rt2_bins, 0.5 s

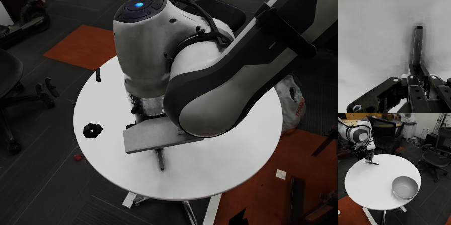R 635 155 17, 0 0 -100, 84 55 0, 11. Camera 484 402 492, 27 -57 -78, -92 -39 -3

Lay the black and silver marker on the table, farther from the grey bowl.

0 128 128 128 128 128 128 242
